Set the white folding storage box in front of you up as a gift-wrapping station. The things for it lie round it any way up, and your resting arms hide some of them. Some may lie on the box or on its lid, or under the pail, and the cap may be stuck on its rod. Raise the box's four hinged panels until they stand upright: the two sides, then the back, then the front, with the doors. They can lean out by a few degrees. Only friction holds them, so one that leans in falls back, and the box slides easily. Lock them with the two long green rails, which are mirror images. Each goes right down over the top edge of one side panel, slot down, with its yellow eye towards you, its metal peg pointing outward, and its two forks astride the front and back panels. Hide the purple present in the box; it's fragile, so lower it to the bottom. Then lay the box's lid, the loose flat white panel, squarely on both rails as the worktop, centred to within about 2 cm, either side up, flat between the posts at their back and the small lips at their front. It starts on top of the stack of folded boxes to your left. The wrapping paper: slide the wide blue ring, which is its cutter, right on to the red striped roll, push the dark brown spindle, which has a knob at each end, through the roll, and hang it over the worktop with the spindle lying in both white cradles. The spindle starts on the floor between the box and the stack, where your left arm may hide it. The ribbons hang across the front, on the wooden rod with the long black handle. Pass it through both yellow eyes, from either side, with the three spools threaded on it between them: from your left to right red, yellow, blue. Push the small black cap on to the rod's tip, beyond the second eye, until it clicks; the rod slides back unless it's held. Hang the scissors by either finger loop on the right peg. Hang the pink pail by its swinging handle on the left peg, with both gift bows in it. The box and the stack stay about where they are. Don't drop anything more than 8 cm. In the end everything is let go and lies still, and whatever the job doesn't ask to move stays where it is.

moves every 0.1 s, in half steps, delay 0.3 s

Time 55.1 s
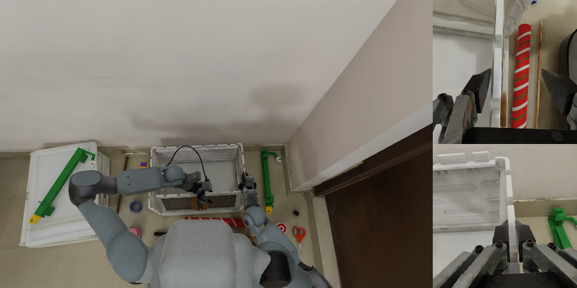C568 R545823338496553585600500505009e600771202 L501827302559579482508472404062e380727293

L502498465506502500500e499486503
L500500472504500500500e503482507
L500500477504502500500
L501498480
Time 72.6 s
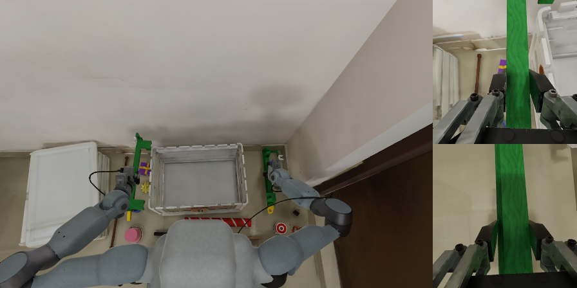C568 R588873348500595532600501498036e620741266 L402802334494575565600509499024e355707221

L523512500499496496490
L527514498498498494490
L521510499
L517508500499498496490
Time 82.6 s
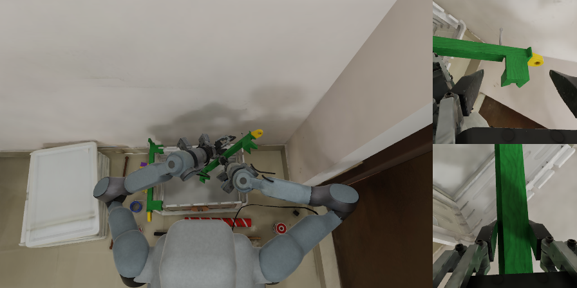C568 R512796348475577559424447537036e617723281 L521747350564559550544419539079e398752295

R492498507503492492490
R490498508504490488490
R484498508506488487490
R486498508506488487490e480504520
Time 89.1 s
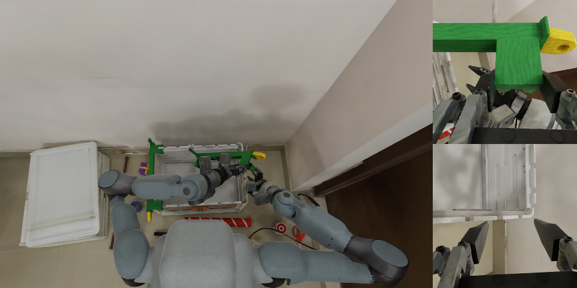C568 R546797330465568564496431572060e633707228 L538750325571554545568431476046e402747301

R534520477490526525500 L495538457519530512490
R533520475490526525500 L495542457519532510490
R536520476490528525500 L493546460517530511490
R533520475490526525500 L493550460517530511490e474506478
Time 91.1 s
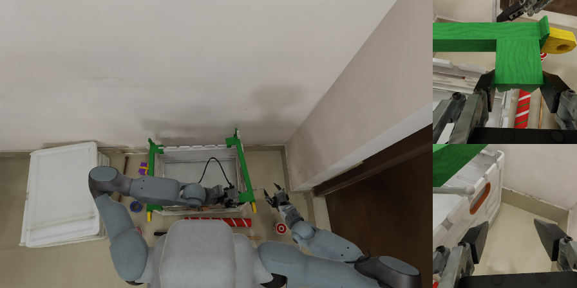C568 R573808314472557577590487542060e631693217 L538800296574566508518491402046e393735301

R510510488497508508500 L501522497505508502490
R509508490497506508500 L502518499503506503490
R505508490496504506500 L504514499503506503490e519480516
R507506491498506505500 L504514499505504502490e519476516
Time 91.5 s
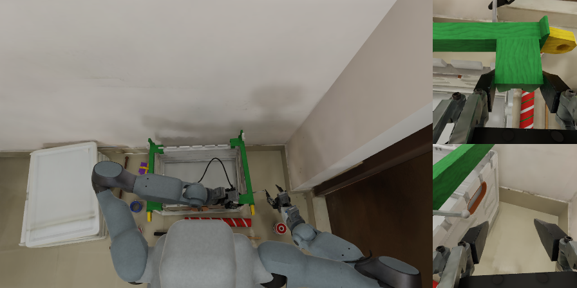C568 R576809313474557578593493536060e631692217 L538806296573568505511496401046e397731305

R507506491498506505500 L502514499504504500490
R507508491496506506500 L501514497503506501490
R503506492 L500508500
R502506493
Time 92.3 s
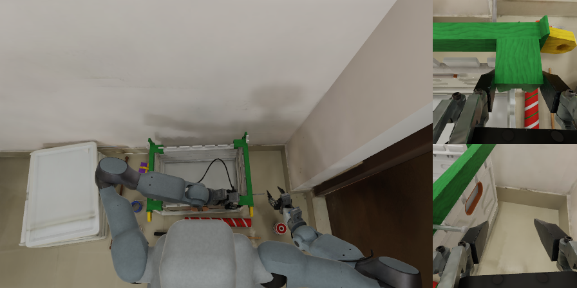C568 R578810311475557579595499531060e631692217 L538811295571570504506499400046e401728308

R499504496
R500504496
R500504496
R499504496
R499504496
R500504496
R500504496
R499504496
R499504496 L500516504
R499504496 L498532507503498501490
R499504496 L491536504
R499504496 L489526498
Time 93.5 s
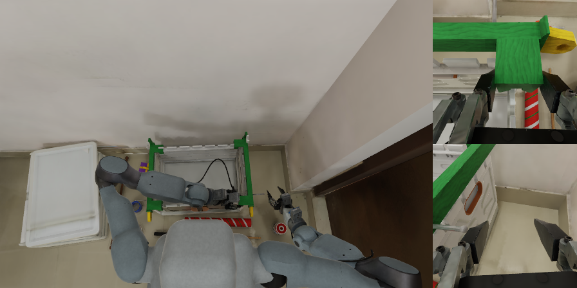C568 R578810311475557578595499531060e631692217 L539811295572570504506500400046e401727308

R499502496 L489520498
R499502496 L487522499
L490522497
L493522498
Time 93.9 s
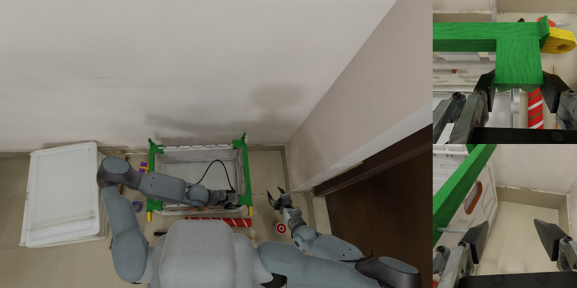C568 R578810311475557578595499530060e631692217 L537817296571570505507501400046e402729308

L497520497
L499520498
L499516498
L499514498
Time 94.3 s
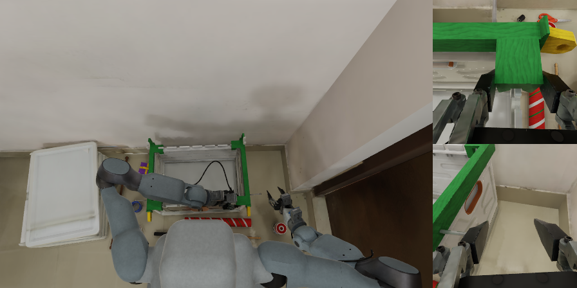C568 R578811311475557578595500530060e631692217 L536820296571570505507501400046e401730308

L501516497
L501516497
L499510498
L496508500
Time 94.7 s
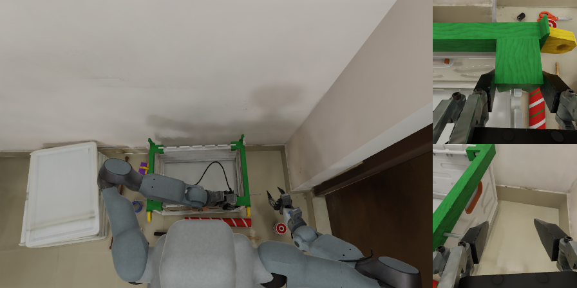C568 R578811311475557578595500530060e631692217 L536823296571570505507501400046e402732307

L495508498
L495508498
L495508498
L495508498
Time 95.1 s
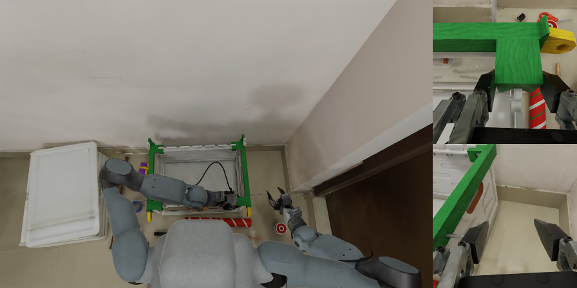C568 R578811311475557578595500530060e631692217 L537823296572569505507501400046e403732308

L495508498
L495508498
L495508498
L496508500
L496508500
L495508498
L495508498
L495508498498500501525
L495508498498500501525
L496506500499500503522
L499500498500500500507
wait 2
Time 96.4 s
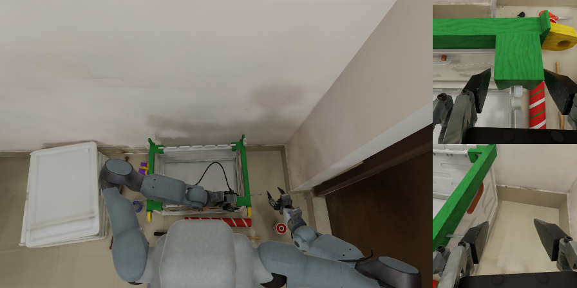C568 R578811311475557578595500530060e631692217 L536825296571570505507500400065e402732307

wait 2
L476476498
L452452497
L438450506496490500525
L438462513489482500525
L442472516489482500519
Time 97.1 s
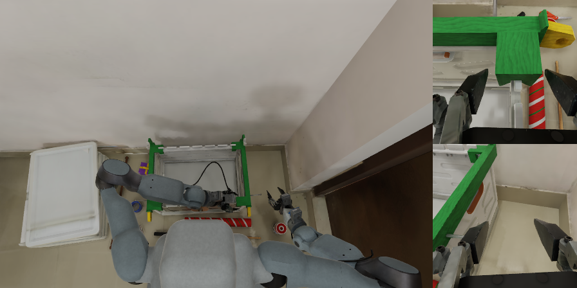C568 R578811311475557578595500530060e631692217 L533822296571570505507501400069e399731306

L445478523489480498506e435496448
L442484528487474499500e437502440
L457492523489478500500
L457490521489480498500
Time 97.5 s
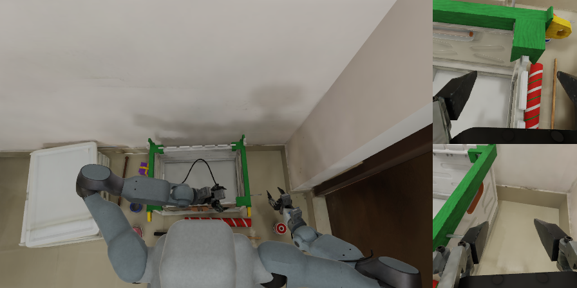C568 R578811311475557578595500530060e631692217 L520815300571570510519494402094e386724298

L446488527487474499500
L454490526489478500500
L458488524490480497500
L445488529487474499500
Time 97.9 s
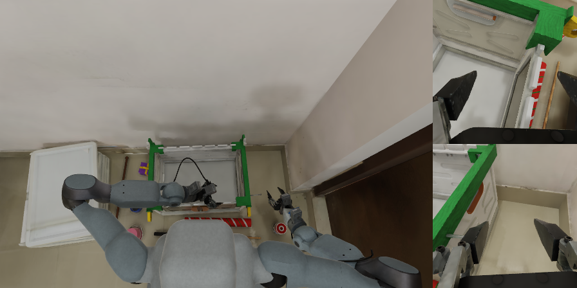C568 R578811311475557578595500530060e631692217 L511814304569571514533486407094e376724289

L454490526489478500500
L459488526491480499500e473498457
L447488529487474499500e469496447
L454492526489478500500
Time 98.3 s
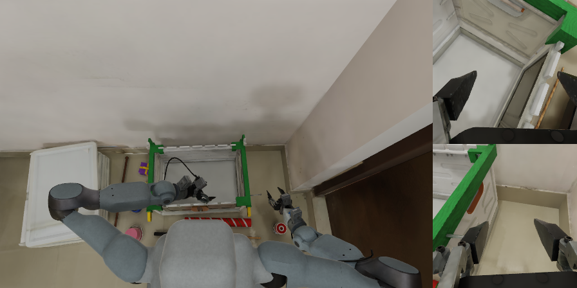C568 R578811311475557578595500530060e631692217 L499812311566572521551477417094e368721279

L456490525489480500500
L445488529487474499500
L452490531491478499500
L451492529491478499500
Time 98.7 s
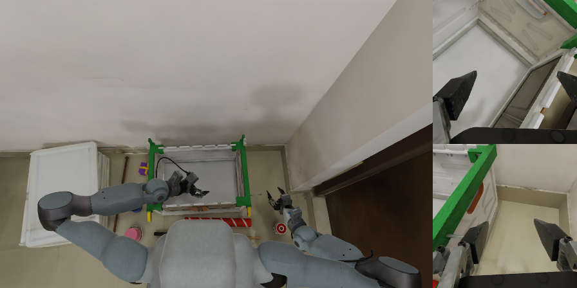C568 R578811311475557578595500530060e631692217 L490810316563574525563470429094e363720270

L442490533487474501500
L450492532490478502500
L454488532491478499500
L444488532487474499500
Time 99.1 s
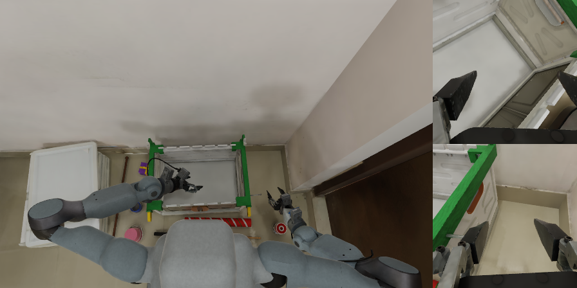C568 R578811311475557578595500530060e631692217 L479809321559576528574463444094e360718263

L450492532491478499500
L450490532491478499500
L442490533487474501500
L451490534492478501500
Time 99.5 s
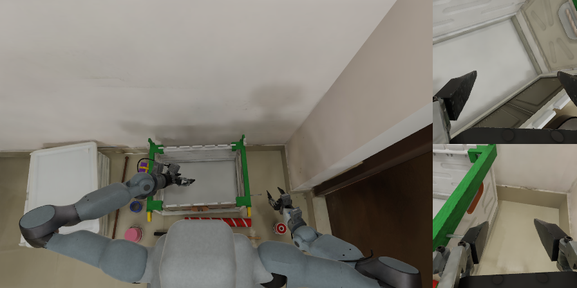C568 R578811311475557578595500530060e631692217 L469807327554578531582459461094e358715257

L452490531491478499500
L442490533487474499500
L448490532492478501500
L449492530492478501500
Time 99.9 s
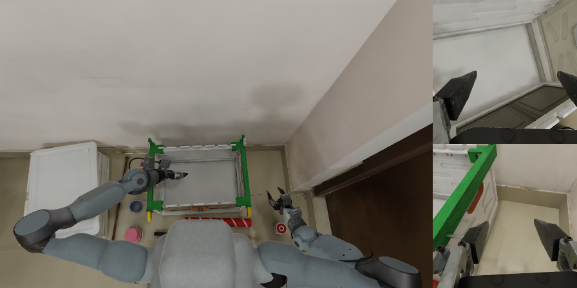C568 R578811311475557578595500530060e631692217 L459806333549581533587456479094e356714253

L442494526489474498500
L442494528493478498500
L439500521494478500500
L433506515493476498500
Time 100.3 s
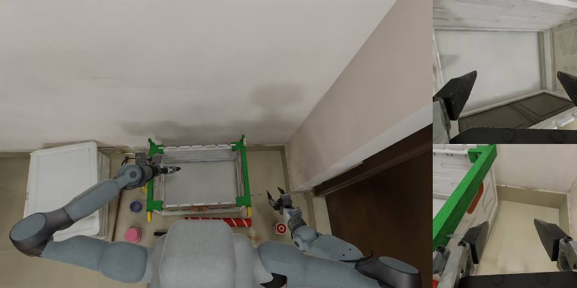C568 R578811311475557578595500530060e631692217 L450805337544583534589455495094e356713251

L429508516493474498500
L428510514496476500500
L429514510496476500500
L426518507495474498500
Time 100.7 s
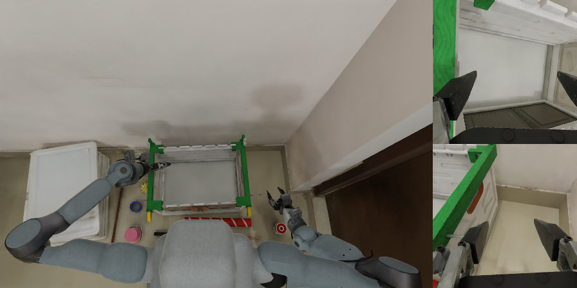C568 R578811311475557578595500530060e631692217 L437805341539585536588454513094e355712246

L448512505496484500500
L448512505496484500500
L440512506495480498500
L423516506496474500500
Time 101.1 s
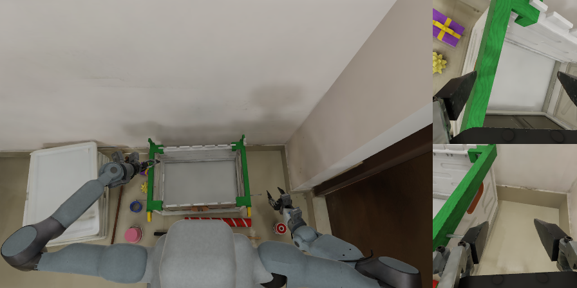C568 R578811311475557578595500530060e631692217 L421808343532586539583454531094e354711240

L446512505498482501500
L450514504496484500500
L440516506495478498500
L423520506496474500500
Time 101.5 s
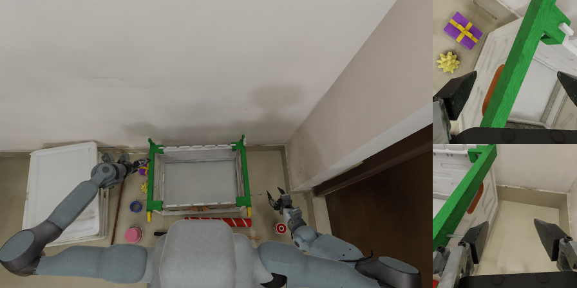C568 R578811311475557578595500530060e631692217 L409811344527587541578455544094e354711237

L449514502496484500500
L460528507492482501500
L458544514487474501500
L463540510490478502500
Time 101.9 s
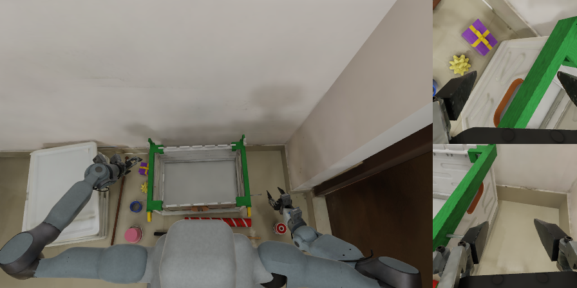C568 R578811311475557578595500530060e631692217 L398814345522588542570456556094e354711236

L479548512488482502500
L495564515484480502500
L502564516484480502500e511540558
L499564515484480504500e513548551
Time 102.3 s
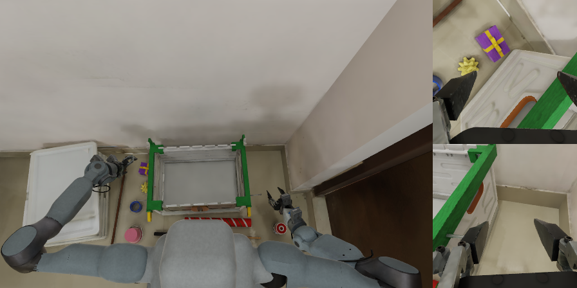C568 R578811311475557578595500530060e631692217 L390821347516591538561461569094e354712241

L505568519485478501500
L509570518485480501500
L503568518484480504500
L502570516482480504500
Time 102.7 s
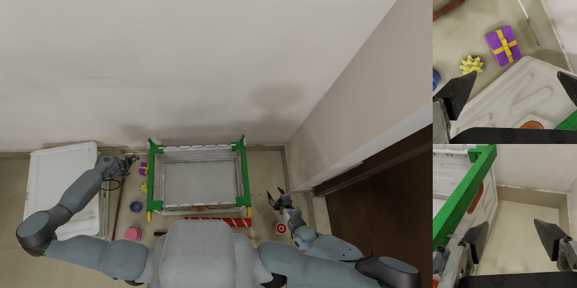C568 R578811311475557578595500530060e631692217 L391835350509595529550471581094e357719253

L505566519484480502500
L503568520484478502500
L501564519485478501500
L503556518487482501500
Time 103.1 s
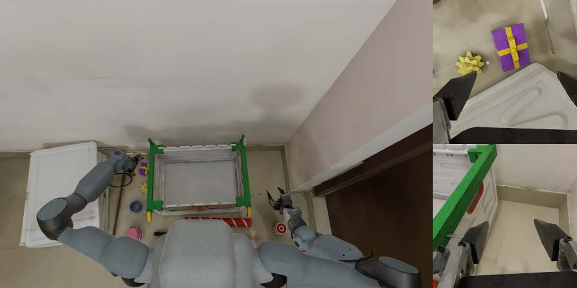C568 R578811311475557578595500530060e631692217 L392847353504598519540481589094e362728264

L497542514490486502500
L496532512493488503500e533548513
L499528509494490502500e530550506
L505526507495490498500
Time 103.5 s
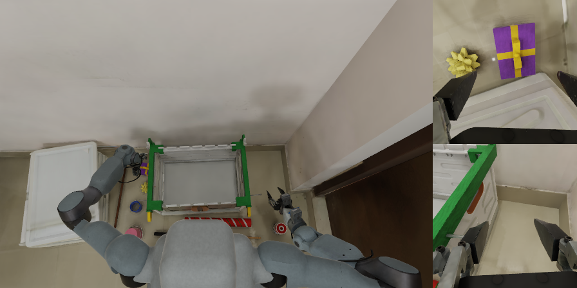C568 R578811311475557578595500530060e631692217 L394861356501600508527492596094e371742273

L500520506496492500500
L498514507496494501500
L502512506e523536500
L503512507497496499500e526542495
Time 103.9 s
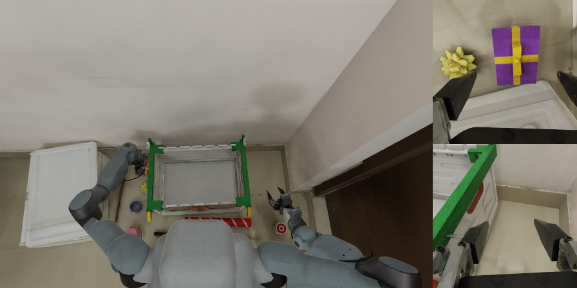C568 R578811311475557578595500530060e631692217 L394867357499600503521497598094e377750275

L508516503497492497500
L502512506497494499500
L499506503
Le507512497
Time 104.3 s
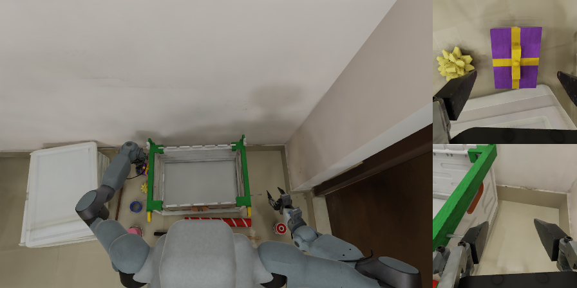C568 R578811311475557578595500530060e631692217 L394870358499600501519500598094e381756276

L501498504e507512495
L505500502
hold
hold
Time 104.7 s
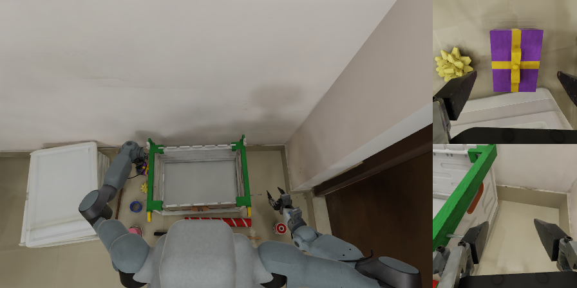C568 R578811311475557578595500530060e631692217 L394871359498600500517501599094e383757277

hold
L503520501
L503540501
L504546499
L499540496e532534499
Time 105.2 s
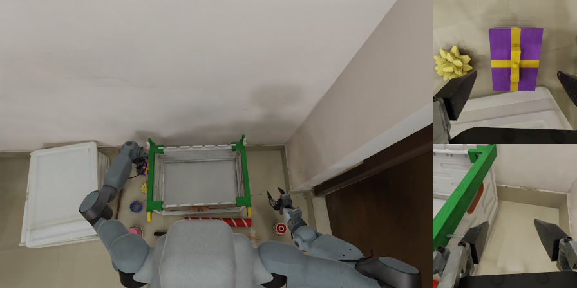C568 R578811311475557578595500530060e631692217 L394871359499600500517500599094e384759276

L497532499e530534495
L503522497
L499518498
L499516503
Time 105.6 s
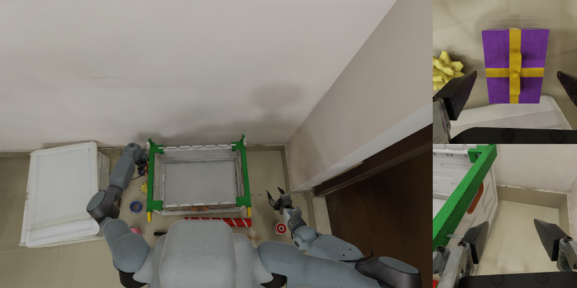C568 R578811311475557578595500530060e631692217 L394879359498600500518501598094e389763278

L501516502
L501514502
L499514503
L501514502
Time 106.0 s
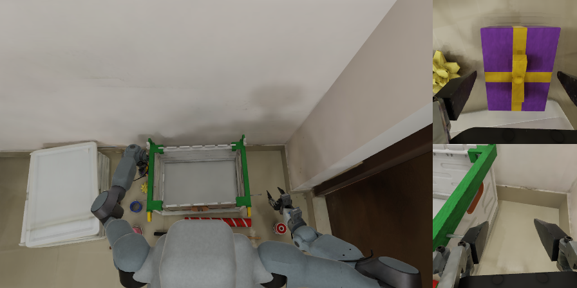C568 R578811311475557578595500530060e631692217 L395883359499600500517501599094e392765278

L499508503e513510499
L499502503500500500494e507508497
L504502500501498497494
L502502499500500500487
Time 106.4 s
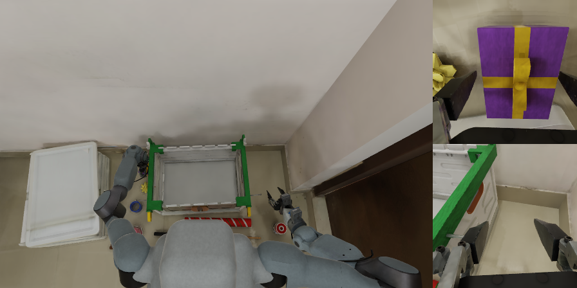C568 R578811311475557578595500530060e631692217 L395886359499600500517501599094e394767279

L503500501500500500487
L501498504502500499487
L501498504500500500487
L501498502500500500487
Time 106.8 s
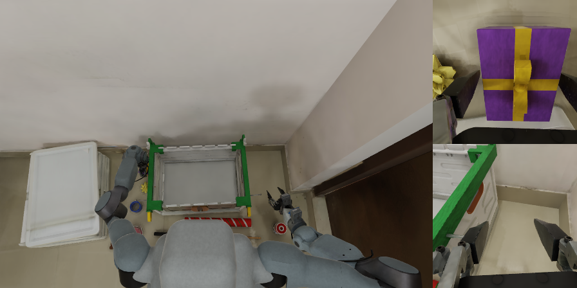C568 R578811311475557578595500530060e631692217 L395887358499600499517501599084e395768278

L501498502500500500487
L501500502502500499487
L501500502502500499494
L501500502500500500494
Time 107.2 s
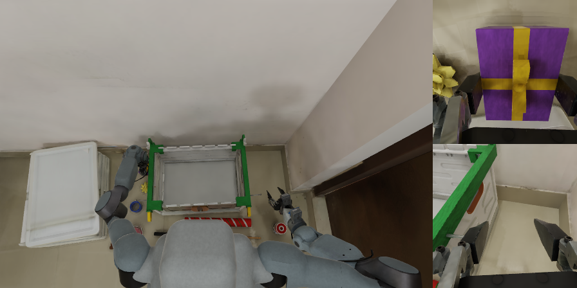C568 R578811311475557578595500530060e631692217 L395886359499600499517501599070e395767279

L501500502500500500494
L501498502500500500504
hold
hold
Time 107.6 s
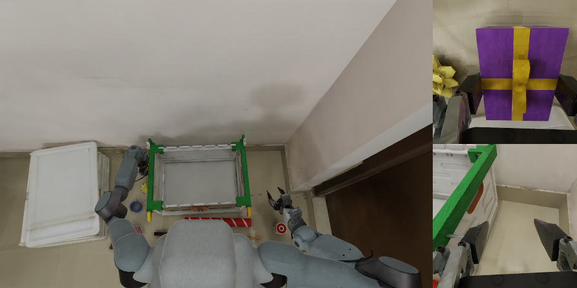C568 R578811311475557578595500530060e631692217 L395886359499600500517501599070e394767278

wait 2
L500464500
L499430498503502501500
L495400491510512503500
L498390477512520504500
L498386467515528505500
L500388461517532506500e422450412
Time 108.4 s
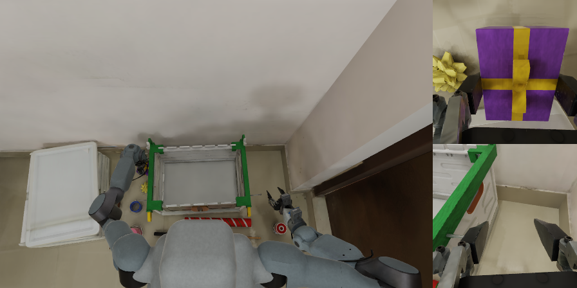C568 R578811311475557578595500530060e631692217 L393877357497600500518500598070e388764274

L498390456518534508500e428442412
L500392455518534508500
L496390456518532508500
L494390455518532508500
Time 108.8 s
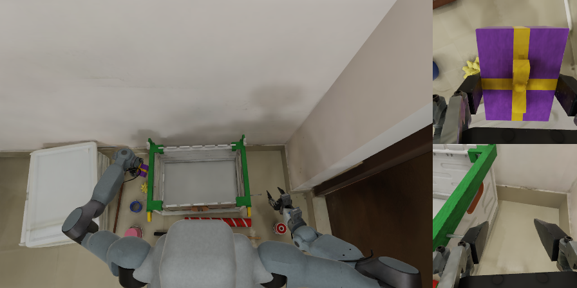C568 R578811311475557578595500530060e631692217 L389855350493599511535492593070e370753258

L494390455518534508500
L494390451516534509500
L494392451516532509500
L492394452516532509500
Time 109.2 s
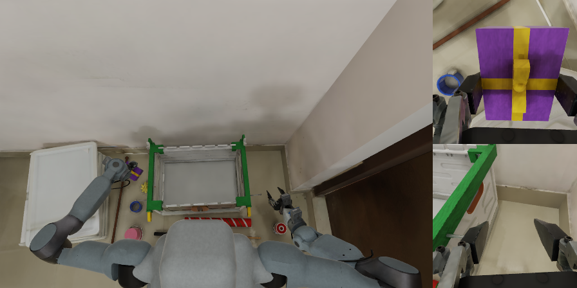C568 R578811311475557578595500530060e631692217 L386832341490596526556484581070e358733242

L507396450514532508500
L520400450510532505500
L550440473502522499500e523412483
L566476494495510493500e501494508
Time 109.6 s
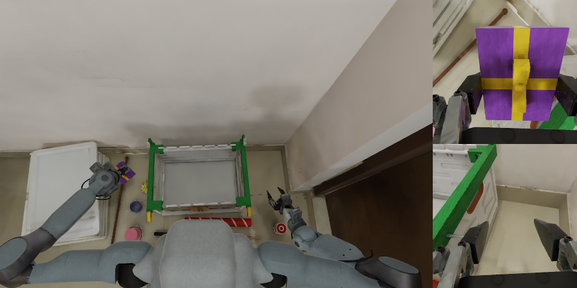C568 R578811311475557578595500530060e631692217 L383809332491591540574479564070e355700231

L581492506494508489500
L550492509496506495500
L554494512495504493500
L564500512495502491500
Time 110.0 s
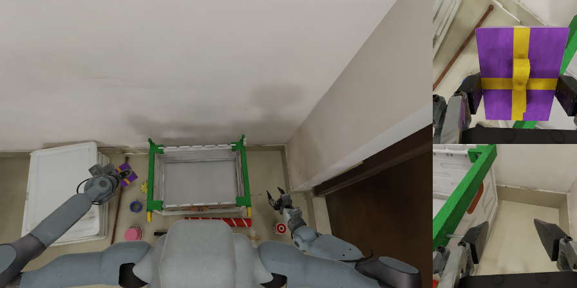C568 R578811311475557578595500530060e631692217 L393799328498591541581477554070e358685227

L575500517494504489500
L554498512495504491500
L553498516496502491500
L559500516495500491500
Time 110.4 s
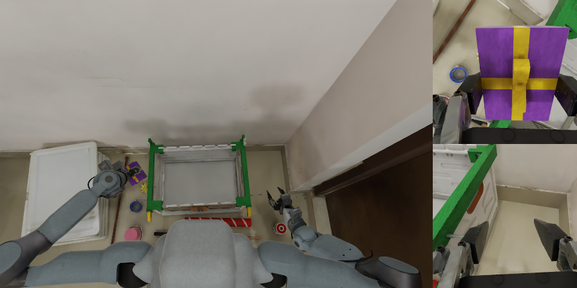C568 R578811311475557578595500530060e631692217 L405799329504593536581476553070e355698230

L577498518494502489500
L551496517497502493500
L553496516496502491500
L559502514493502492500
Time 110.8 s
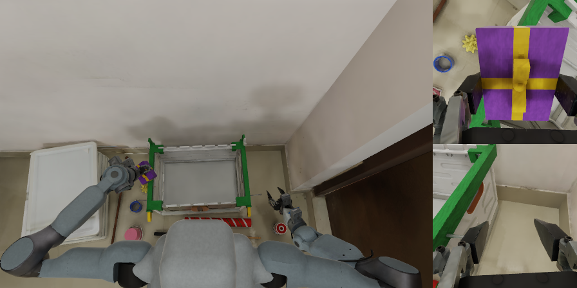C568 R578811311475557578595500530060e631692217 L417800331509595531581474553070e355718235

L577504516492504490500
L552500513495502493500
L547516510496502495500
L550534509493504498500e524532547
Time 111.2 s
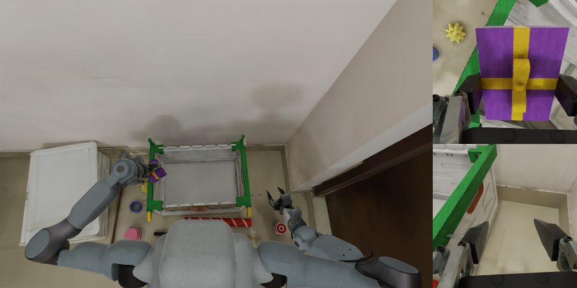C568 R578811311475557578595500530060e631692217 L430800333515595527580472553070e359736244

L564542506490504497500e529532553
L537526507
L529536502497504503500
L526554501494504507500
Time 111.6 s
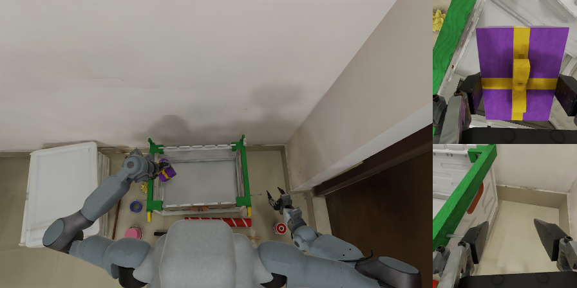C568 R578811311475557578595500530060e631692217 L441805335519596522581472552070e364746252

L538566494491506505500e524516540
L523546500495504504500e510494533
L522546500496504506500
L529554502496504506500
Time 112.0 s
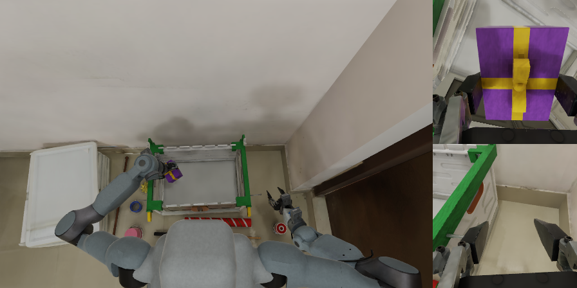C568 R578811311475557578595500530060e631692217 L448814335517597518583476551070e369752259

L537566495494504507500
L520548497496502506500e516498532
L524548495493504505500e514492537
L523556504495504508500
